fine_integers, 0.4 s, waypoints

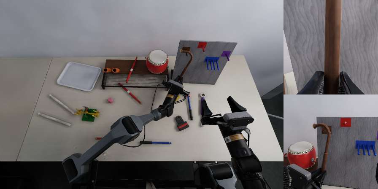R 238 -274 321, 99 13 -11, 13 -99 -1, 95. L 484 -197 108, 91 -42 3, -41 -90 -13, 14. Camera 0 0 850, 45 3 -89, 2 -100 -2
23810,-27377,32107,-22707,-1444,-20299,9500,48385,-19738,10820,19652,-5739,20877,1450

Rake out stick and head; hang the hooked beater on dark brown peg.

23819,-27398,32109,-22709,-1446,-20297,9500,49500,-19892,10325,19771,-5823,20672,0
